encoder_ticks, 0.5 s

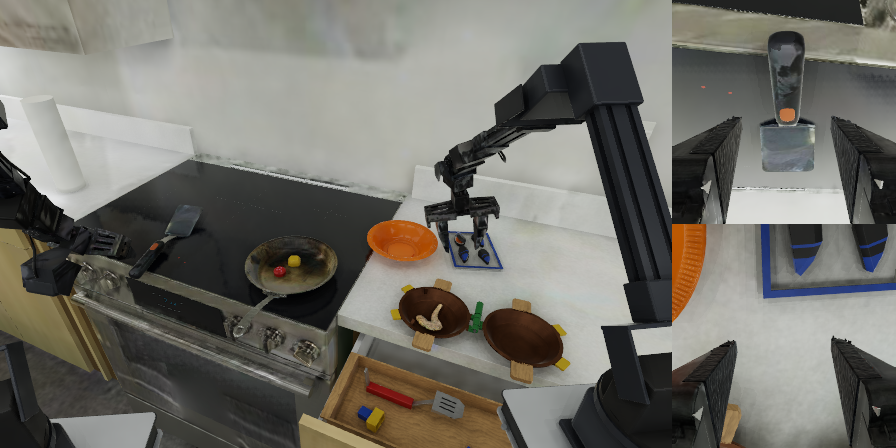R joints 3 46 -11 -15 51 17, 503 -315 76, 5 -20 -98, -13 -97 19, 56. L joints 21 39 11 -69 22 -79, 519 421 87, 56 -16 -81, 28 96 1, 53. Camera -186 16 596, 84 -6 -54, -8 -100 0
2080,2566,1928,1880,2629,2243,56,2282,2488,2176,1264,2299,1150,53

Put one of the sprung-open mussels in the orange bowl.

2016,2639,1749,2009,2705,2028,55,2282,2488,2176,1264,2299,1150,54
